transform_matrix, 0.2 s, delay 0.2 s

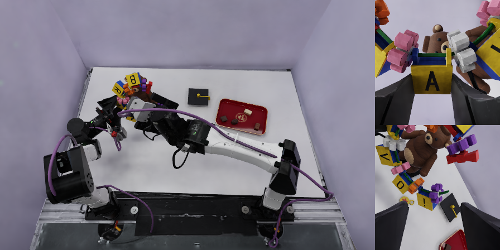R 280 115 304, 79 52 -33, 59 -52 62, 65. L 370 280 222, 67 -74 7, -11 -19 -97, 43. Camera -172 12 949, 52 0 -86, -1 -100 0
right matrix: -0.150 0.595 0.790 0.280 0.681 -0.517 0.519 0.115 0.717 0.615 -0.328 0.304; gripper: 0.065
left matrix: -0.736 -0.114 0.668 0.370 -0.642 -0.194 -0.741 0.280 0.214 -0.974 0.070 0.222; gripper: 0.043

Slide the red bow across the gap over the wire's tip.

right matrix: -0.197 0.162 0.967 0.294 0.896 -0.371 0.245 0.138 0.399 0.914 -0.072 0.322; gripper: 0.066
left matrix: -0.735 -0.115 0.668 0.370 -0.642 -0.195 -0.741 0.280 0.215 -0.974 0.069 0.222; gripper: 0.000
